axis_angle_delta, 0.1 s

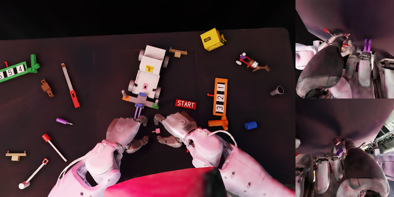R 311 -26 23, 1 41 -91, -100 -1 -1, 37, tips -54 -66 200, -50 -112 201, -28 -75 101, -8 -76 93, 11 -84 84. L 313 26 48, 1 -47 -88, 100 0 2, 32, tips -49 74 196, -47 116 195, -28 79 97, -7 80 91, 12 87 82. Camera 240 24 946, 20 -2 -98, -11 -99 0

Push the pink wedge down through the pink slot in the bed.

right position: 0.0 0.1 -0.2; rotation: 0.78 0.18 -0.61 0.2; gripper: 3.6; thumb: 0.0 0.1 0.0; index: 0.0 0.0 0.0
left position: 0.0 0.0 0.0; rotation: -0.60 0.02 0.80 0.1; gripper: 3.5; thumb: 0.0 0.0 0.0; index: 0.0 0.0 0.0; middle: 0.0 0.0 0.0; ring: 0.0 0.0 0.0
